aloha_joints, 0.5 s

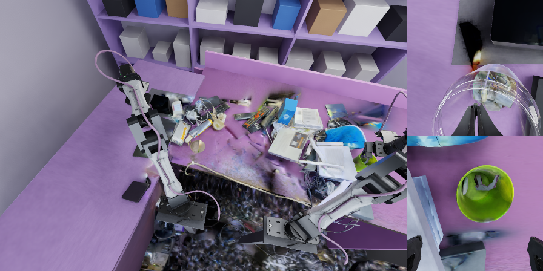R joints -44 122 115 -70 0 -40, 334 -551 132, 16 -16 -98, -8 -99 14, 88. L joints 36 124 118 -61 0 31, 416 534 145, 32 24 -92, 12 -97 -21, 2. Camera -121 114 831, 52 10 -85, 18 -98 0
[0.630, 2.171, 2.067, -1.060, -0.006, 0.549, 0.02, -0.766, 2.132, 2.009, -1.229, 0.003, -0.694, 0.99]

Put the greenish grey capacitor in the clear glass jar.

[0.630, 2.183, 2.052, -1.022, -0.004, 0.550, 0.19, -0.766, 2.132, 2.009, -1.229, 0.003, -0.694, 1.00]
